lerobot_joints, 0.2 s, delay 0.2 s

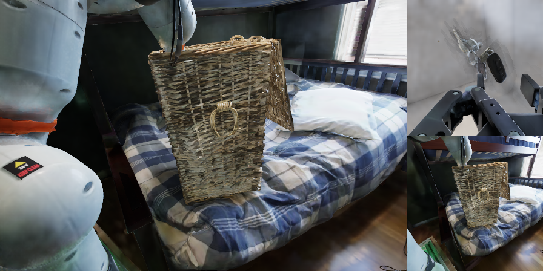R joints 13 30 1 -110 26 127 -46, 538 210 153, -26 31 -92, -60 69 40, 49. Camera 19 -300 573, 65 60 -46, 63 -77 -10
{"j1.pos": 12.7, "j2.pos": 30.3, "j3.pos": 1.2, "j4.pos": -110.1, "j5.pos": 25.7, "j6.pos": 127.2, "j7.pos": -45.7, "grip.pos": 56}

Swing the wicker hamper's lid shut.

{"j1.pos": 12.0, "j2.pos": 29.7, "j3.pos": 2.1, "j4.pos": -111.4, "j5.pos": 26.5, "j6.pos": 128.8, "j7.pos": -46.2, "grip.pos": 65}
